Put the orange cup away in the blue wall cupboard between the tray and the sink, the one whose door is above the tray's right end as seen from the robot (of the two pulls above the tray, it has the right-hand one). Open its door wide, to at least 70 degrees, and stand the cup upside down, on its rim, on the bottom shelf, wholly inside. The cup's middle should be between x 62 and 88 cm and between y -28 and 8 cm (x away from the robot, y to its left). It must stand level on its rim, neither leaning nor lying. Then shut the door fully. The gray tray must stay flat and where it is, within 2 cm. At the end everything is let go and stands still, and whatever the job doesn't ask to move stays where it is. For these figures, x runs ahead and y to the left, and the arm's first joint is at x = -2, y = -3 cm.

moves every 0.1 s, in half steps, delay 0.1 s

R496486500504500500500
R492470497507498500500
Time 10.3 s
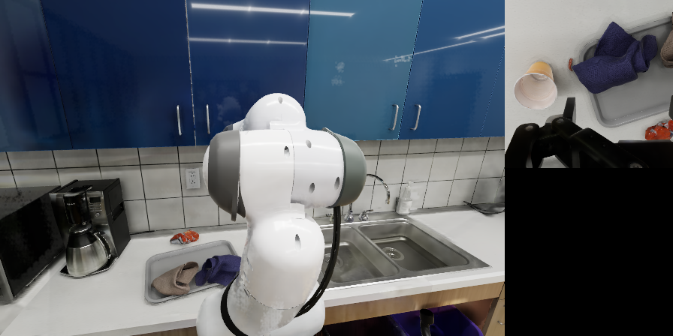C516 R491606456486599510402488486088e511522330

R483440497515498502500
R477412495522496502500
R469376492531496503490
R464354489537496505490
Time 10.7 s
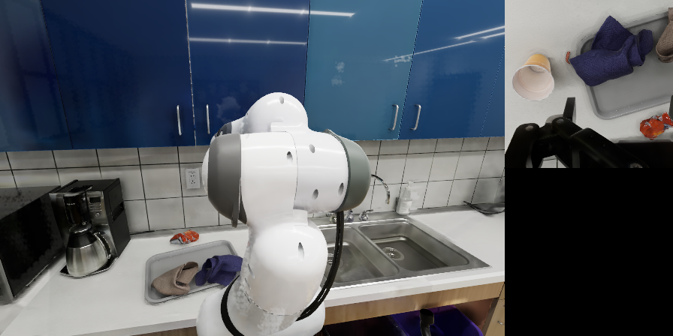C516 R489600456486598515402488484087e511523326

R459334486543496506484
R456326487546494506491
R455322488546494506484
R454322490546494506491
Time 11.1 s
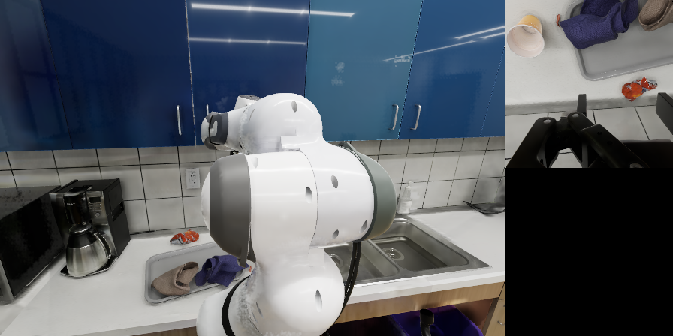C516 R483577455483592534403490478067e514527314

R454324497546496506484
R454324502546496506491
R452326508546494506484
R452326512544494504492
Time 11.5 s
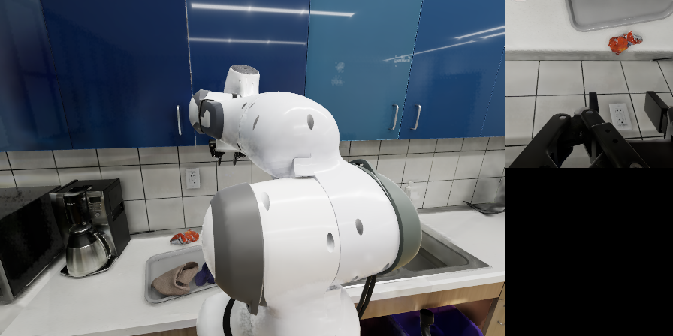C516 R476551454479581554404493473049e515531306

R453336518542494505493
R456344522540494504500
R462366526533496504500
R467386529529496502500
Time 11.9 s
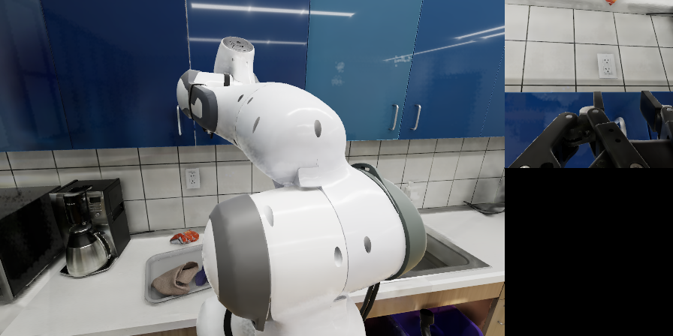C516 R469528456475567570405497468041e516532304

R475414529521498501500
R481434530516498501500
R486456526510500499500
R492472521507500497500
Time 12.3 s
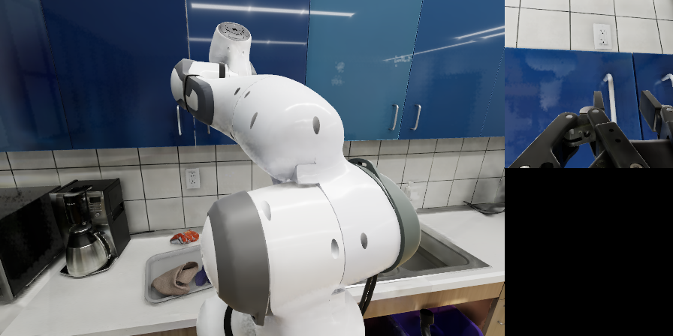C516 R466516458472559576406498467041e515531305

R495480516
R497484512
R498484511
R498486511
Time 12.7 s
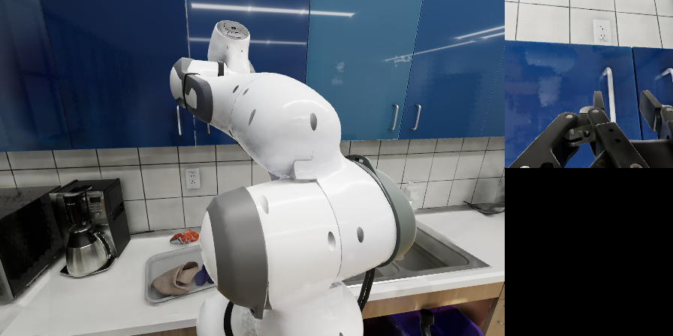C516 R465515459472558576406499467041e515531307

R498488511
R497492508
R498496506
hold
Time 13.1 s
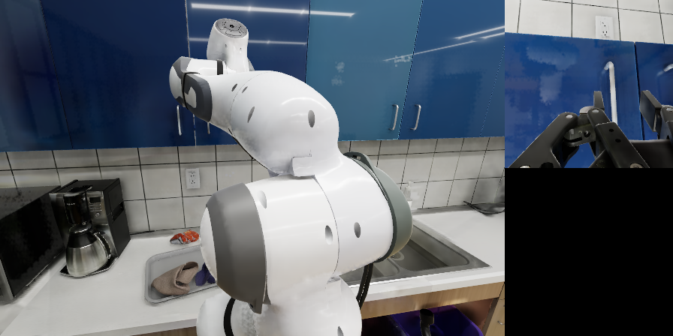C516 R465513460473558577406501467041e514530307

hold
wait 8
R496506510
R491512522
R482522548
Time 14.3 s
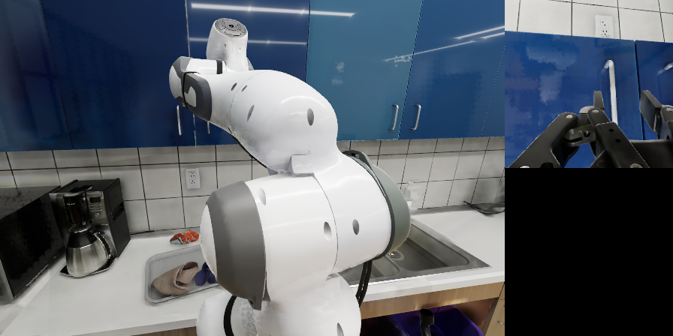C516 R464513461473558577406500467041e514529309

R474530571
R470532585500500500493
R467528590500500500493
R470516578500500500494
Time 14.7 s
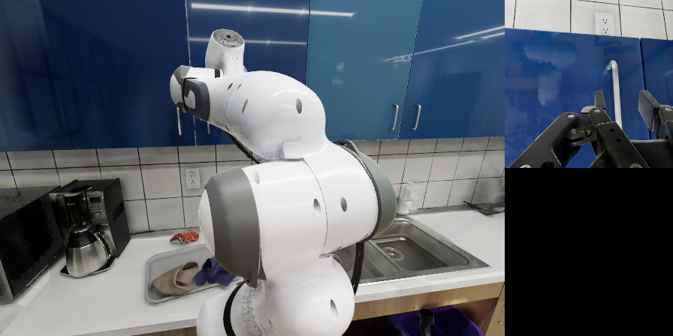C516 R462517469473557577406500467036e513527314

R477504563
R484496540500500500467
R492492523500500500467
R495492511500500500468
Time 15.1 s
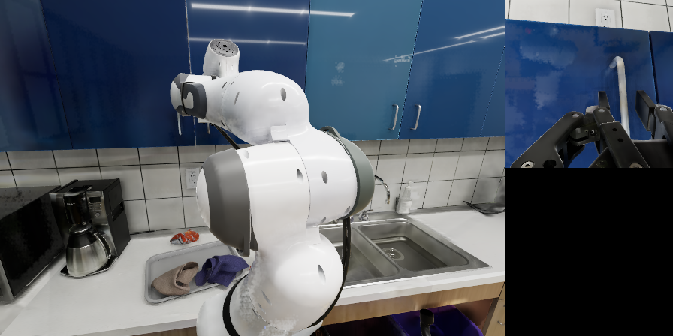C516 R458519477473557577406500467027e511524321

R497494508500500500478
R498496506500500500488
R503496507500502500493
R503496507500502500493
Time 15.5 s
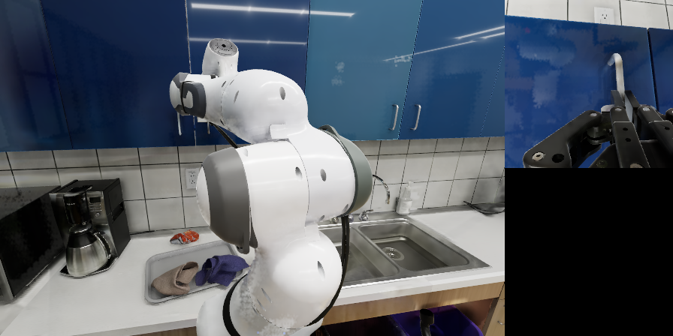C516 R458519477472557577406500466008e511524322

R503496507500502500493
R503496507
R503496507
R503496507
R503496507
R503496507
R503496507
R503496507
R503496507
R503496507
R503496507
R503496507
R503496507
R503496507
R503496507
R503496507
R503496507
R503496507
R503498495500498500493
R503500483
R510500466500496500493
R513500449500494500493
R524500425500490500493
R531500402500486500493
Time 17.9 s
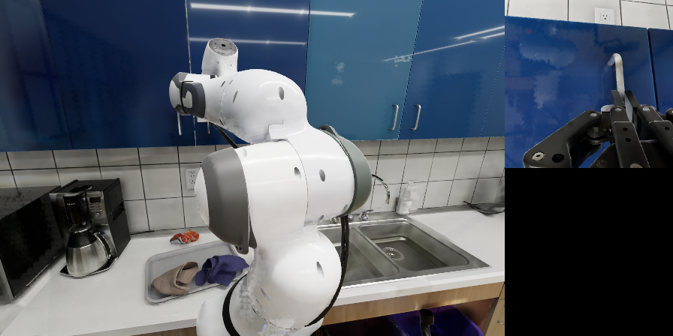C516 R458519477473558577406500467008e511524321

R544500374500482500493
R554500359502480501493
R566500350503478502493
R575500348502476504493
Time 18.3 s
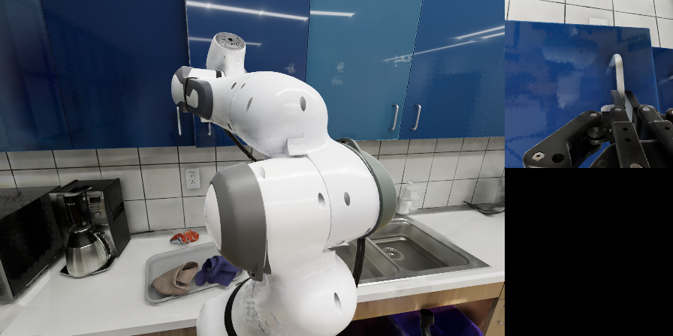C516 R461519466470559575408501462008e516528313

R582500351504476505493
R587500359504476505493
R593500367507478504493
R597500377507478504493
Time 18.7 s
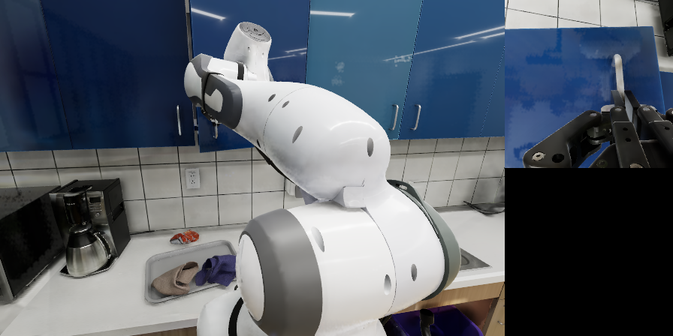C516 R470519447463560571411500453008e524537300

R602500384507478504493
R604500391508476505493
R608500400508476505493
R610500409508476505493
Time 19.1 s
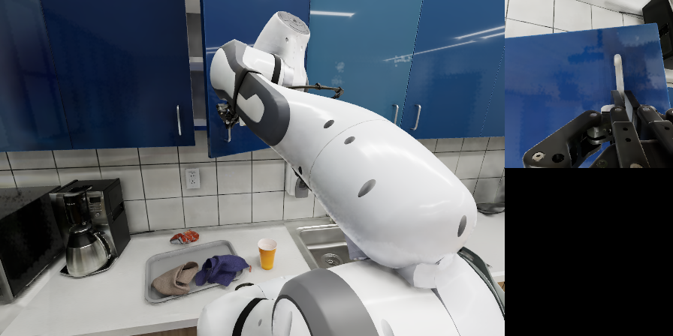C516 R483519431457561567416500446008e532547291

R612502417508478505493
R612502424507478504493
R614502432508478503493
R615502438506476502493
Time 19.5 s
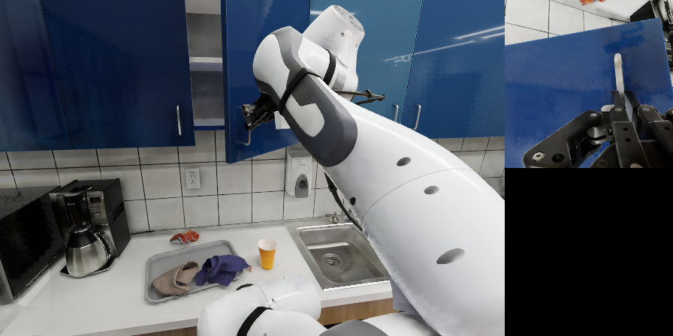C516 R499518419451559564421499439008e538557285

R617502446506476502493
R615502452504476500493
R616502459504474500493
R614502466504474500493
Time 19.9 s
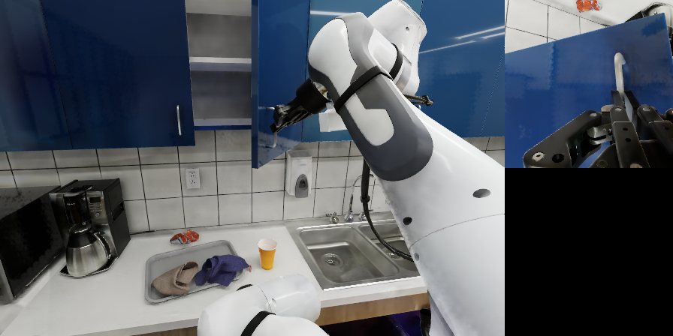C516 R516518410446559560425499434008e543562284

R609502474504474500493
R604504478504474500493
R591504487504474500493
R581504492504476500493
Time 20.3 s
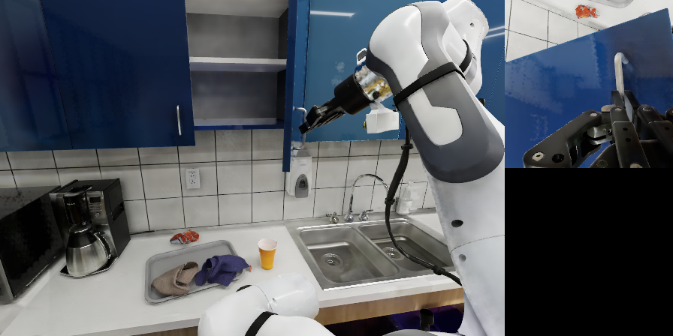C516 R534518405442558557430499429008e549564287

R565504494503476499493
R556504498503478499493
R545504500501478498493
R538504500501480498493
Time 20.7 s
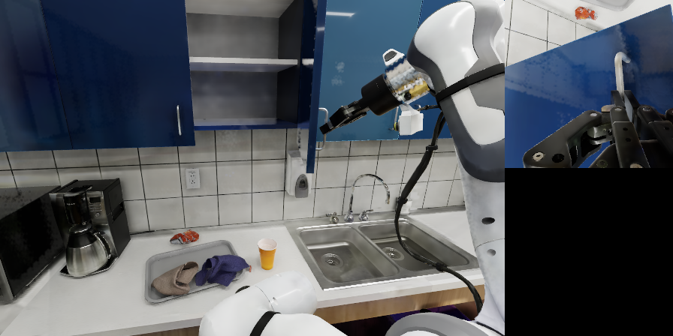C516 R546518404438557554434499425008e555565291

R532504501501480498493
R527504503501482498493
R522504502501482498493
R518504502503482499493
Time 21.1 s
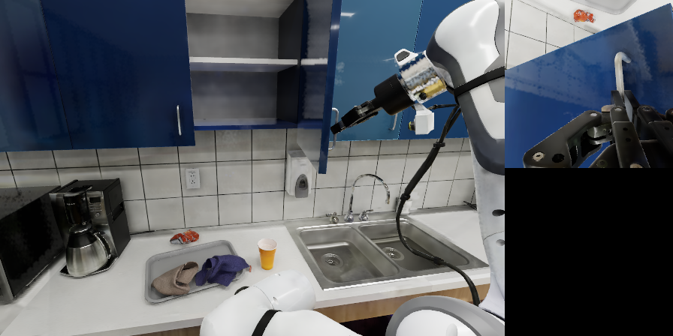C516 R552518404437558552436499423008e557564295

R511504502503484499493
R503504502503486499493
R497504501503486499493
R494504501503486499493
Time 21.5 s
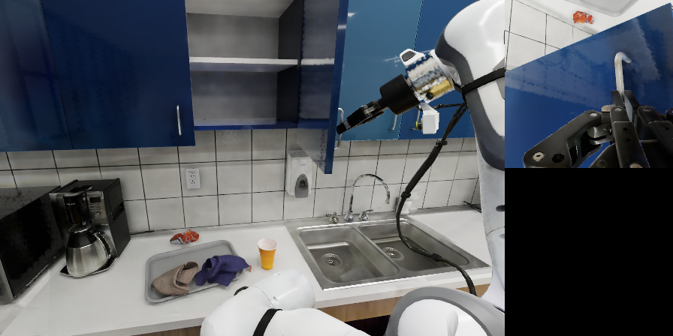C516 R555518404436558551437499422008e559563297

R492504502503486499493
R492504502503486499493
R492504502503486499493
R490504501502488501493
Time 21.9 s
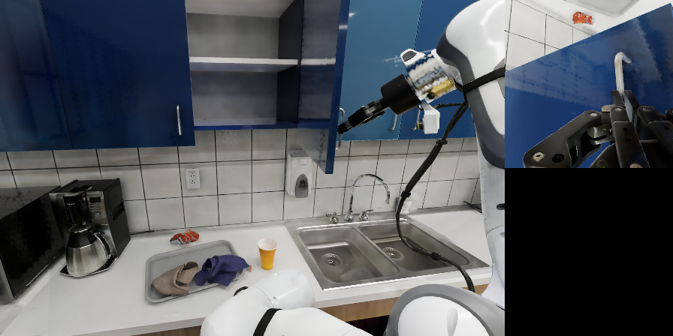C516 R555518404436558550438500421008e559563297

R489504502502492501493
R489504502501494503493
R489504502
R492504502
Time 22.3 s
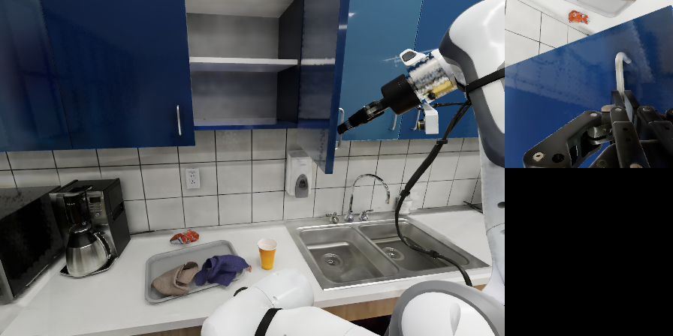C516 R555518404434558548442501419008e560563299

R492504502
R494504501
R494504501
R496504502
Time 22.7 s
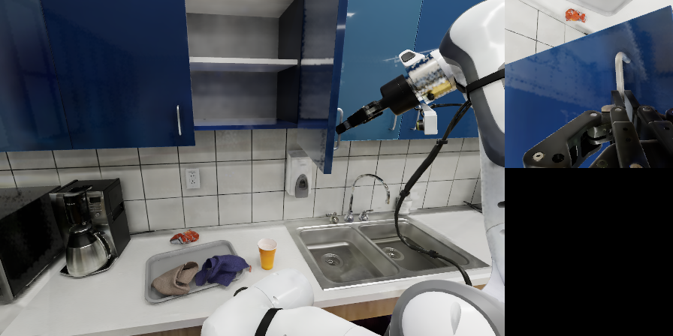C516 R554518404433557547443500418008e560563299

R499504502
R501504503
R501504503
R501504503
R503504502500504500519
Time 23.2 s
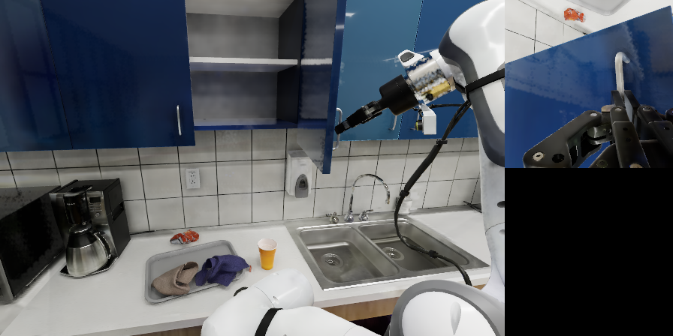C516 R554518404432557547443500418008e560563299

R503504502500504500519
R503504502498504499518
R506500499500502500509
R507498497
